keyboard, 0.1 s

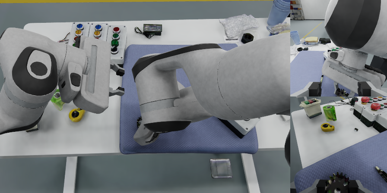R 2 787 402, -52 81 26, 47 2 88, 26. L -65 610 413, 84 54 2, 3 -1 -100, 47. Camera 901, 0 86 52, 100 0 0

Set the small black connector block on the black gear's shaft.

R> f3 x26 L> x1
